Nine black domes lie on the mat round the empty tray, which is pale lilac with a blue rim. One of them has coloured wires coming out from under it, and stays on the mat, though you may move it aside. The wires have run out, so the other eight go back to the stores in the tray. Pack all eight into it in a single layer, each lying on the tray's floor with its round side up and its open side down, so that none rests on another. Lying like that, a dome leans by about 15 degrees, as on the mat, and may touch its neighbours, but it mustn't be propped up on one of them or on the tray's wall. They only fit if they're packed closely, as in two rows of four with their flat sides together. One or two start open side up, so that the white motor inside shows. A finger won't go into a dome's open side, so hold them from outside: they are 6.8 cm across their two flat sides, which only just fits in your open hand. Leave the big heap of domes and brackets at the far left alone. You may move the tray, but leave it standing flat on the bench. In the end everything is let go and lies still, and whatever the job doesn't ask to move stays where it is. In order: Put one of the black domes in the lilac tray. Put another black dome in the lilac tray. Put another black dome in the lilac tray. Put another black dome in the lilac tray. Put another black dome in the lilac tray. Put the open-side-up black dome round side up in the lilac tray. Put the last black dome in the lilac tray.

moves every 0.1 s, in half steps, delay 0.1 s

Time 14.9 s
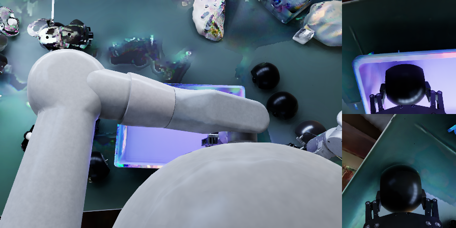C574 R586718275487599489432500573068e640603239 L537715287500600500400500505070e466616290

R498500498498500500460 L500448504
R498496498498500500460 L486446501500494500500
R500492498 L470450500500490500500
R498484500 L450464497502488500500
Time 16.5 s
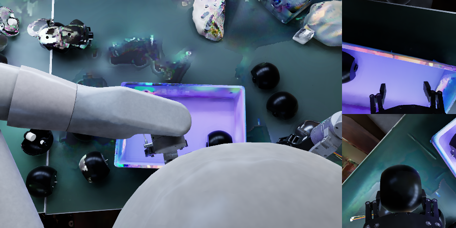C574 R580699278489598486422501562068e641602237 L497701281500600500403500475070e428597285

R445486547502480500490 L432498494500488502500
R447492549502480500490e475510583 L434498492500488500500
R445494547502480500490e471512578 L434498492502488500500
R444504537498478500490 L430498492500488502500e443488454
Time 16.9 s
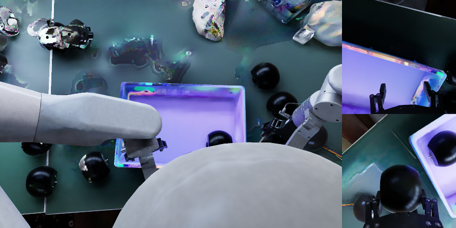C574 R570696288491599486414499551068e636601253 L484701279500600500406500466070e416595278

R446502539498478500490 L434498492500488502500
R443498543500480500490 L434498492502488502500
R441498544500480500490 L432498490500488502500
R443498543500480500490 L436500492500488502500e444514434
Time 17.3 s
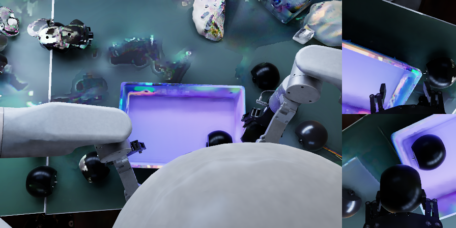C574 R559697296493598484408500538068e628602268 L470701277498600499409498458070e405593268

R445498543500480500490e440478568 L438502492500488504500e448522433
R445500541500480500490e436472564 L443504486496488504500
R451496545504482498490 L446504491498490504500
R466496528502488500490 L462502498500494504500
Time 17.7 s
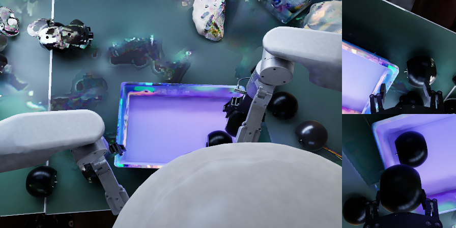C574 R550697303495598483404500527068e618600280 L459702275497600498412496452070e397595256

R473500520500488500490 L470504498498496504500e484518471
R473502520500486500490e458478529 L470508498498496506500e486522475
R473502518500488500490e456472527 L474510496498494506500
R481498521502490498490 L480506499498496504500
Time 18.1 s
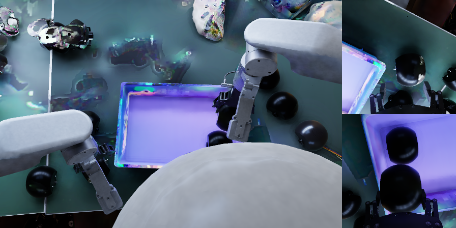C574 R543698308497598482401500516068e609598287 L452703274494600496415492448070e393598250

R483498515502492500490 L482506499500496504500
R490498507500494500490 L486504497
R492502507500494500490e479480511 L490506497498500504500
R492504507500492500490e475478510 L492508500
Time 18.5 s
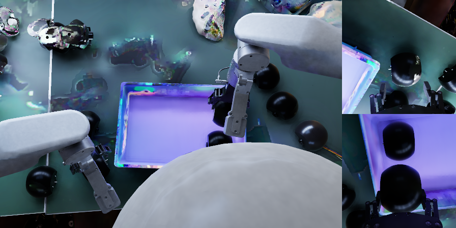C574 R540698311498598482401500511068e605596289 L449704274492600495416490446070e393598249

R491502509502492500490 L492510498498500506500
R491502509502492500490 L492512498498500506500
R492504507500492500490 L492512498496500506500e503512508
R494504504 L494506500
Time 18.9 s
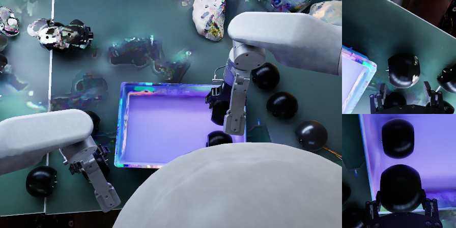C574 R539699312499599483400500505068e601593291 L448706273489599493417487446070e394599252

Re490490503
Re492488502
R500496502
R498496500
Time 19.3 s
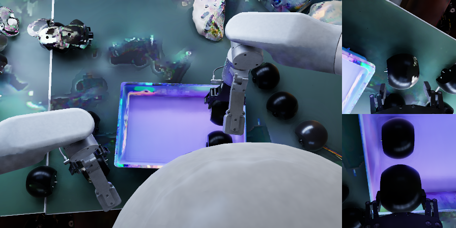C574 R538700312499598483400500504068e599593292 L448707273488599492417486446070e394600252

hold
hold
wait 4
L498514498500502500500
L498528496500506500500
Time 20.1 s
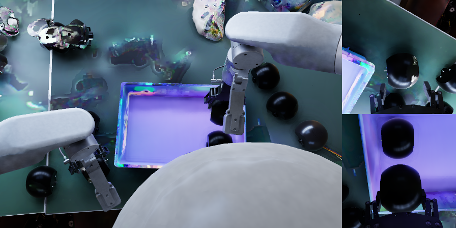C574 R538699312499598483400500504068e599592292 L447707274488599492417485446070e394600252

R500512506 L500536492
R499524510 L500536494
R502544508 L496524494
R502558504 L492512494e493514488
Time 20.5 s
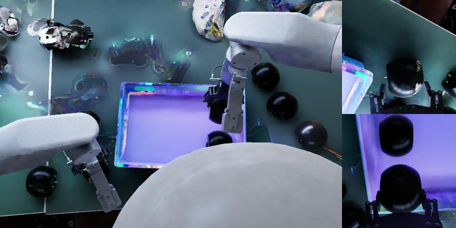C574 R538701314499599483400499504068e599594292 L447713274488599493415486449070e395603255

R504554500 L492506494e491512483
R502544496 L494506494
R502536496 L498508498
R502532496 L500512498
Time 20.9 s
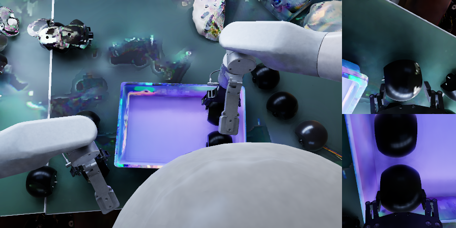C574 R538710315499599483400499504068e596599294 L446715273487599493415485449070e395605253

R504528498 L500514498504500492500
R504524498 L500514498509500485500
R504518498 L498510494509498485500
R502514500 L500506494509498485500
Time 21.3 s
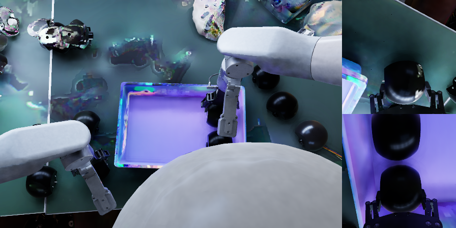C574 R538716315499598483400499504068e594602294 L446717273493600497415492448070e393605249

R502508500500500498514 L500504494505500490460e486510459
R502504500 L498502492500500498460e493512480
R504504498 L502500494498498500460
R504504498 L502500496498500500460
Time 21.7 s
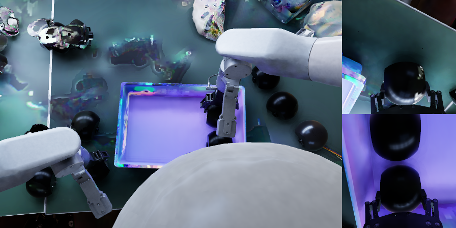C574 R538717315499599483400500504070e594603295 L446718273500600501415500448068e390606242

R504504498 L502500496498500500460
R504504498
hold
hold
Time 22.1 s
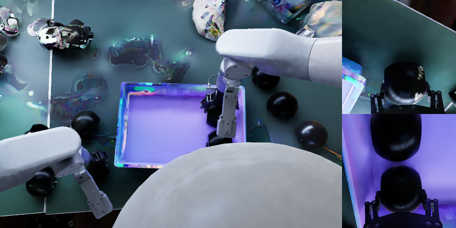C574 R538717314499598483400500504070e594603295 L446718273499600500415500448068e390606242

R502496502 L500496498
R502492502 L500492500
R500484500 L500484502
R500476500e514496495 L500476504
R500460502e518488493 L500460506e492494469
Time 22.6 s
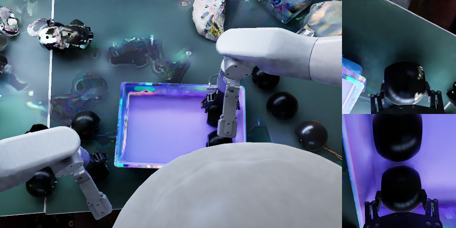C574 R538715314500598483400501504070e594602294 L446716272499600499415499448068e390606241

R498450502 L502448506e490492463
R505450510502496500500 L505444516502504498490
R515456517504494498500 L506440528504510498490
R521468519504494498500 L526446538504514500490
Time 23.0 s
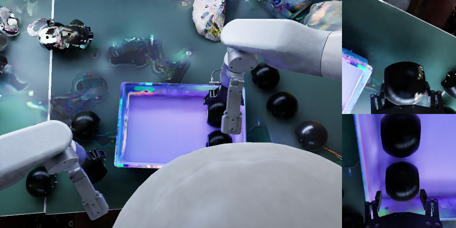C574 R539708315501598483400501503070e597599293 L447708272500600498414499449068e388604236

R525476522504494500500 L546452535502514500490
R525480522504496498500 L548460531504514500490
R531484524504496498500 L555474525504512500490
R536488528504494496500 L565486520502514500490
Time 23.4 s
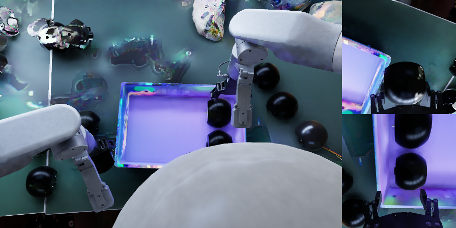C574 R545703319503599486400503498070e600595292 L455698278500600499409499458068e391602245

R538490528504496496500 L567492518502514500490e539482581
R538492528506496498500 L567496514502514500490e547480581
R542496531506496498500 L565496516502514500490
R540498529504496498500 L565498514500514500490
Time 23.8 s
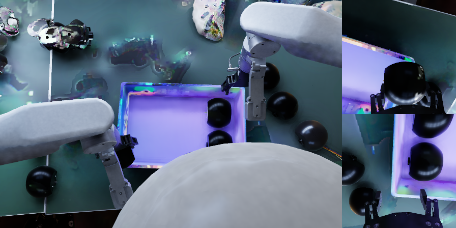C574 R553701324506599489400505494070e603594290 L469697281500600500406500467068e400600261

R540498529504494498500 L567498514502514500490
R542498531504494498500 L571498512502514500490e566484566
R540498529504496498500 L569498510500512500490e570478562
R538500528504496496500 L565498516502514502490
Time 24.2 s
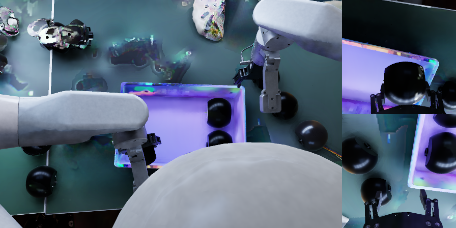C574 R561701330508599493401507489070e605594289 L484696282500600499403500476068e412599274

R540502529504496496500 L567498516502514500490
R538502526504496498500 L567498514502512498490
R535506520502496498500 L567500512502512500490e574482539
R527508516502496498500 L569500510500514500490e580476537
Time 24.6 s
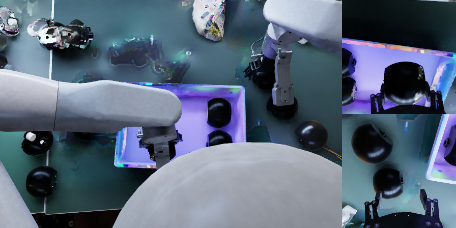C574 R569702336511599497402510486070e607595288 L497696285500600500401500485068e425598283

R521510513504496498500 L559498516502512500490
R513506509 L537498510502506500490
R510506507502498500500 L534500508502508500490
R509506509502496500500 L532502506500510500490e545482511
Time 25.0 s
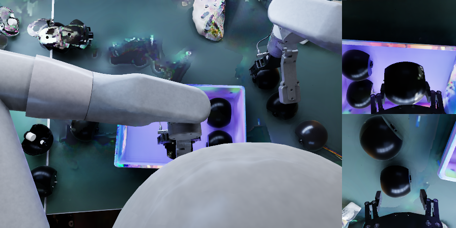C574 R573703339513599499402513484070e608596287 L508697287500600500400500493068e437596288

R508506504 L532502506500508500490e544476509
R506504504502498500500 L519500513504506502490
R504504504 L517500509502506500490
R500502502 L512500507
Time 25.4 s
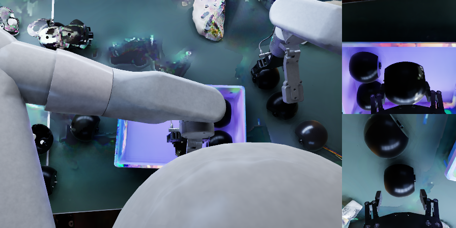C574 R575704340514599501403514482070e608597287 L513697287500600500400500498068e444594290

R502504502502498500500 L510502505502504500490
R502504504 L512504505
R500506502 L512506505500504500490e518492503
R500506502502498500500 L510506505500506500490e516492501
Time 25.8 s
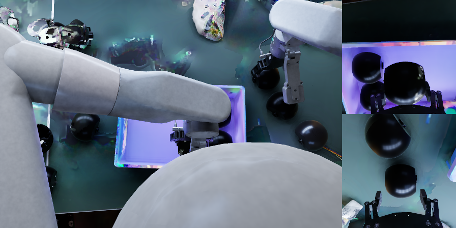C574 R576706341514599502403514481070e609597287 L515698287500600500400500501068e446594291

R500506502 L508504506502506500490
R498504500 L506502506
L502500504
hold
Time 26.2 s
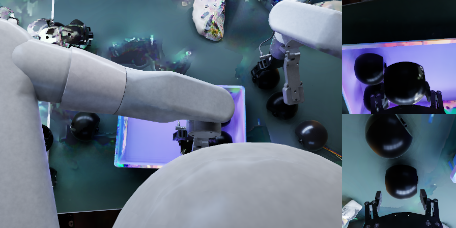C574 R576707341514599503403515480070e609598287 L517699288500600500400500504068e449594291

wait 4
R500508504500496500500 L500512504
R500514506500492500500 L500524506
R496520506500492500500 L500542502
R496520506500492498500 L500554502
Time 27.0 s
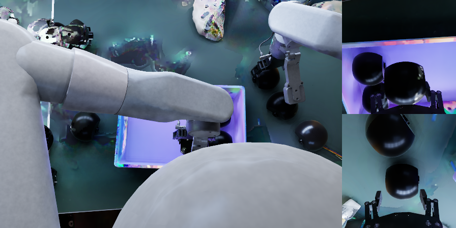C574 R576708342514599504404514477070e608599288 L517702289500600501400500504068e449596291

R496528502 L498550498
R496534500 L498538496e498544500
R500524498 L500530498e494544500
R504512498 L502528496
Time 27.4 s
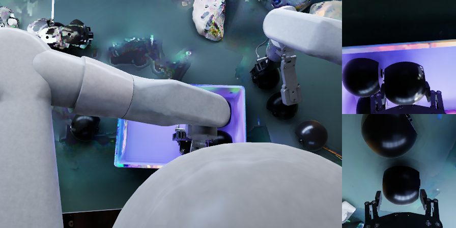C574 R576714343515599504405515474070e606602289 L517711290500600501400500505068e451602292

R506506502 L502524498
R506506502 L500520496
R504510500 L504512496
R502512498 L510506499e500522498
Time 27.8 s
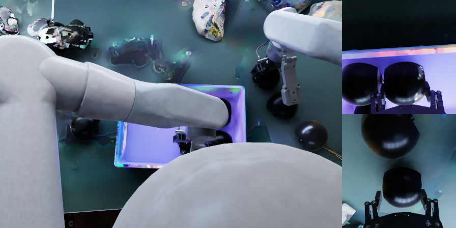C574 R577715343514599504405515474070e606603289 L517716289500600501400500505068e451607292

R500514498498498508500 L514502499e502524498
R498514498495498516500 L516500495
R502510498493502518500 L518502497
R502508498495502518500 L518504497
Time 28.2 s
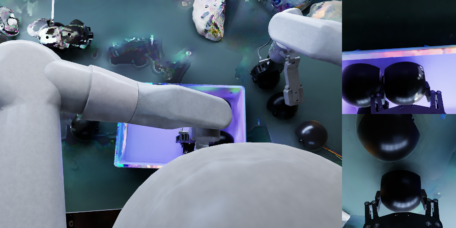C574 R577718343507600502404507473070e607605288 L520716289500600501400500505068e452610291

R504504500497502510460 L510502497500500500514
R504502498498502502460e498494502 L504502496
R500500500500500500460 L502502496
R498500500500498500460
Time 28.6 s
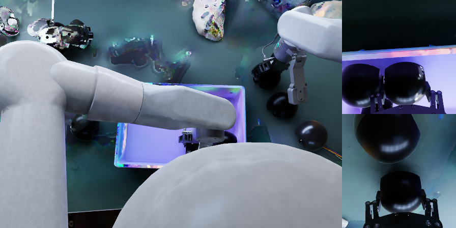C574 R577718343501600500403501474068e608605287 L521717289500600501400500505070e454610291

R498502498500498500460
hold
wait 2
R498496498 L500498498
R498492498 L500494498
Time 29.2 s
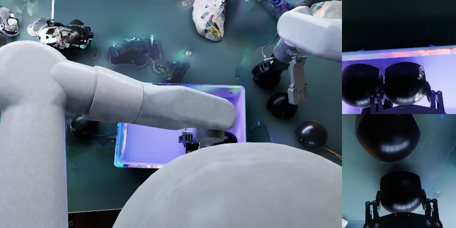C574 R577718343501600500404501473068e608605287 L521717289500600501400500505070e454610291

R500484500 L500484498
R504476502 L500474500e488496499
R504460504 L500458506e484484501
R504446504 L500450504
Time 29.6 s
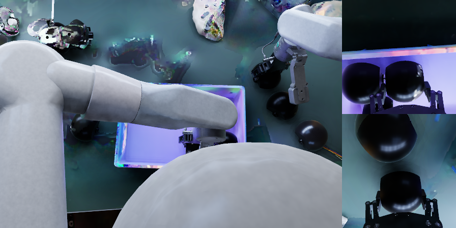C574 R577715342501600500404501473068e609603287 L521713288499600500400499505070e452609291

R500444504502504500490 L484444501
R494448502502506500490 L468446498
R488458497 L448462493500498502500
R484466495500504500490 L434476490e454454491
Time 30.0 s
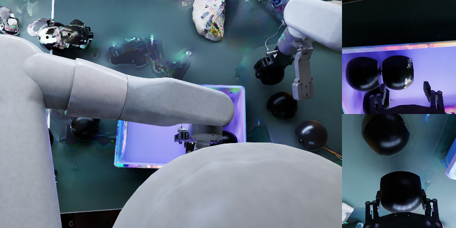C574 R576706342501600500403501475068e611598285 L518704288500600500400500505070e448604291

R482470495 L429484488502500504500e455450487
R476470493502504500490 L426490491
R467472488502506500490 L429496488
R465472488 L427496487
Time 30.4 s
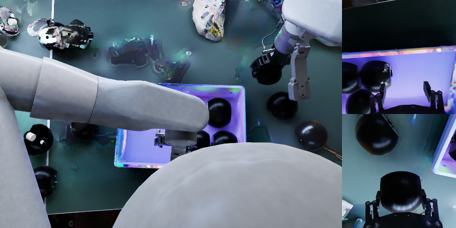C574 R571700339500600499402500479068e611594285 L503701284498600500400498504070e437596288

R480482495 L456496493e475474486
R476490493502502500490 L456496493500498504500e479474487
R465496486502506500490 L438496490
R455494481500504500490 L427498485
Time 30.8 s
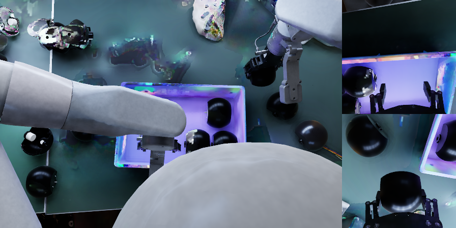C574 R566697337501600500402501481068e611592285 L494701282497600500400497504070e430593285

R475496488 L456498491
R475496490500502500490 L456496491502500502500
R467496486502506500490 L441496488
R455496481e492506505 L429498486500500502500
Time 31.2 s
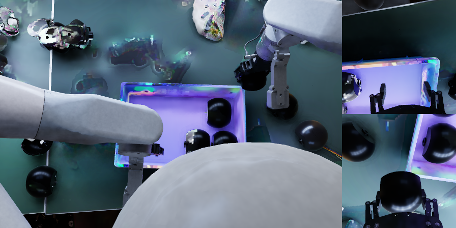C574 R559697334500600500401500484068e608591287 L483701280496600501400496504070e421590280

R473496488e496508504 L456498493e454512467
R471500486498502502490 L456496491e450518461
R463498484500506500490 L445498485500498502500
R453498481500504500490 L429498482
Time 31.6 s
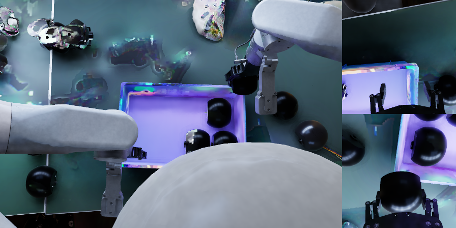C574 R552697330501600500401501487068e606591288 L470701277494600501400494504070e409591271

R471498488 L458498491e453518451
R473498488500502500490 L458498491e450528441
R463498484502504500490 L445498485
R451498479500504502490 L431498482500498502500
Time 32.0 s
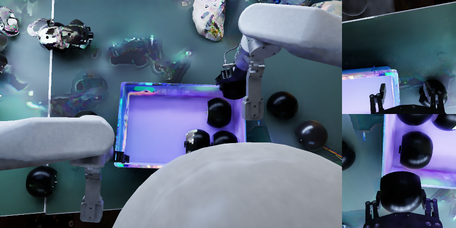C574 R545697327501600500400501490068e603591290 L459701274493600501400493504070e399594259

R471498486 L460498492
R473498488 L458498491e466530430
R463498484502504500490 L441496488502500502500e458540399
R451498479 L433498482
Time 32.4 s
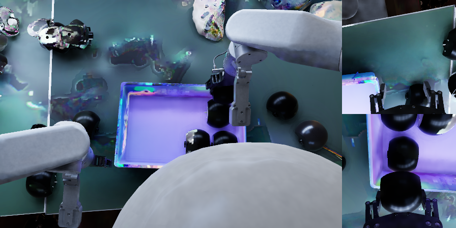C574 R539697324500600500400500492068e600591291 L449701272492600501400492505070e392596247

R471498486 L463498490
R471498488500502500490 L460498492500498502500
R463498484500506500490 L441498488
R451498479500504502490 L429498488e494522397
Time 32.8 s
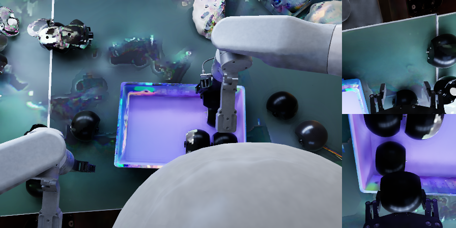C574 R533697321501600500400501495068e596591293 L439701269491600500401491505070e387600230

R471500486 L458498493
R479500491500502500490 L458502491502496502500
R477500491 L443502488
R471500488500504500490 L437502486
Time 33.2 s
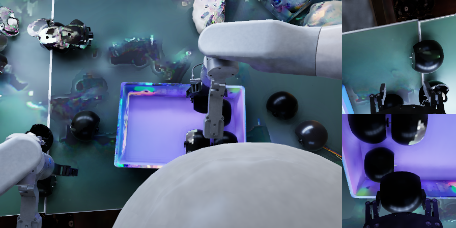C574 R525697318500600500400500498068e592592295 L426701266489599501401489505070e387603214

R480500493 L456500493
R484502495 L466504498502496502500e503494480
R484502495500504502490e482488503 L466506498e503490488
R484502495e480486503 L469510490500500504500
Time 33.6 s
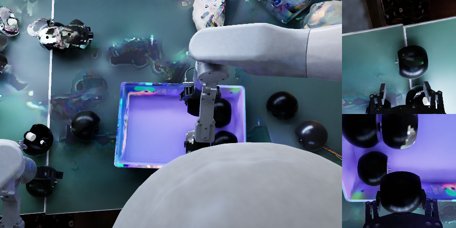C574 R521698315500600500400500500068e589592296 L417702265489599501401489503070e388604204

R490498501 L474508492
R490498499500502500490 L482506495
R494498502 L488504497
R494500502 L492506498
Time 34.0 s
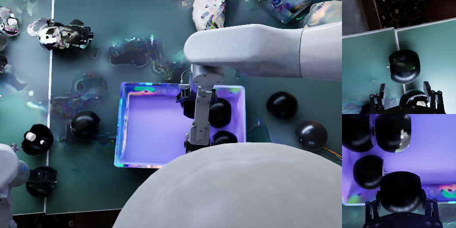C574 R519698314500600500400500501068e586591296 L413704264488599501401488504070e389603202

R492502500502502500490 L492508498
R492502500 L492510498
R492502498500502500490 L492510500
R492502498 L494510500500498502500
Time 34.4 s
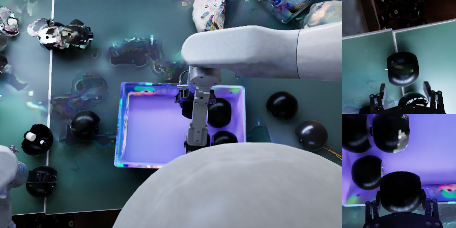C574 R519699314500600500400500502068e585591296 L412705263488599501401488504070e389603202

R492500500e490492501 L496506500
R496498502e492490500
R500498506
R500498504
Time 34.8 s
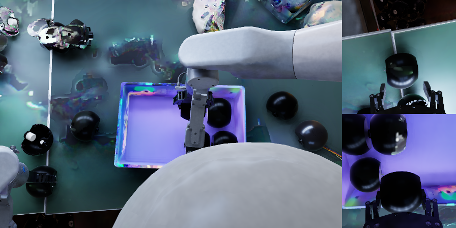C574 R518699313500600500400500503068e584591297 L411707263487599501401487503070e388603203

R498498504
R498498504
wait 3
R500510500 L500514498500502502500
R500522500 L500528496500504502500
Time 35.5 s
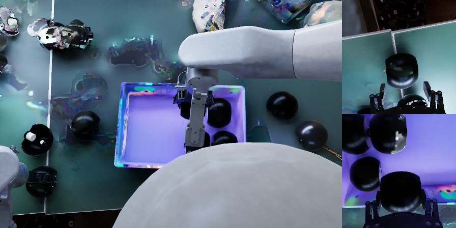C574 R517699314500600500400500503068e583591297 L411707263486599501401486503070e388603203

R502544498 L504534492
R502556498 L502536494
R502550496 L496524498
R502540496 L492510498
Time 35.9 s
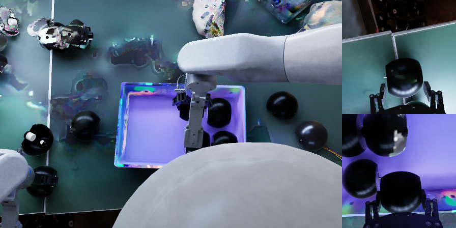C574 R517707314500600501400500503068e582595298 L411713263486599501401486504070e387603207

R502534496 L494506500
R502532496 L496506498
R502526496 L496510498
R502522498e504524500 L498512500
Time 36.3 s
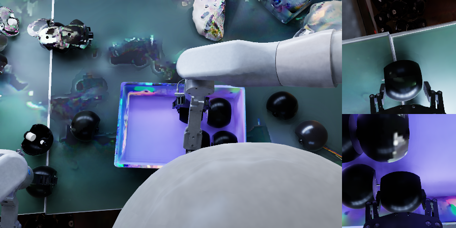C574 R517713314500600500400500503068e580599298 L410715262486599501401486504070e387603208

R508514498e510520499 L500512500498500492500
R512508495 L502512498499502484500
R516504497 L498510500499500482500
R516502497 L498506502499498482500
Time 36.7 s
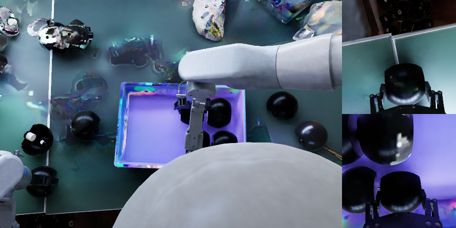C574 R519716314500600500400500503068e581601298 L410718262494600500400494505070e387603208

R518504497 L496502504501500490460
R520506499 L496498504500500498460
R514506499500502500514 L498498504500500500460
R508502498 L498498504502500500460
